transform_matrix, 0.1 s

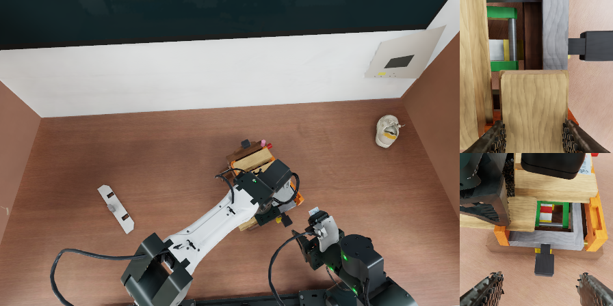R 183 -161 189, 73 36 -58, 44 -90 -1, 50. L 260 -71 137, 10 -24 -97, -92 -39 0, 38. Camera 57 43 865, 48 -3 -88, -7 -100 -1
right matrix: 0.520 0.441 0.731 0.183 0.250 -0.897 0.363 -0.161 0.816 -0.006 -0.577 0.189; gripper: 0.050
left matrix: 0.376 -0.921 0.097 0.260 -0.890 -0.389 -0.237 -0.071 0.256 0.002 -0.967 0.137; gripper: 0.038

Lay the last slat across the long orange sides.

right matrix: 0.522 0.442 0.730 0.183 0.252 -0.897 0.363 -0.162 0.815 -0.006 -0.579 0.189
left matrix: 0.375 -0.920 0.113 0.266 -0.884 -0.391 -0.254 -0.084 0.278 -0.005 -0.961 0.141; gripper: 0.000
